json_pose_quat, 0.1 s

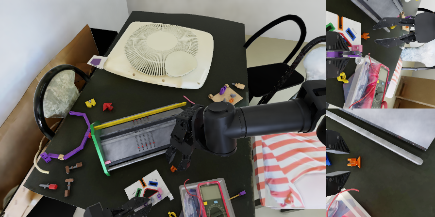R 364 3 63, -17 20 -96, -76 -65 0, 36. L 236 121 89, 35 -79 -50, -91 -41 0, 11. Camera 142 78 750, 57 -8 -82, -13 -99 0
{"right": {"position": [0.364, 0.003, 0.063], "rotation": [0.058, -0.901, 0.413, 0.121], "gripper": 0.036}, "left": {"position": [0.236, 0.121, 0.089], "rotation": [0.274, 0.727, -0.469, 0.420], "gripper": 0.011}}

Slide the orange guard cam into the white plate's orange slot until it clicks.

{"right": {"position": [0.363, 0.004, 0.060], "rotation": [0.057, -0.902, 0.410, 0.121]}, "left": {"gripper": 0.000}}
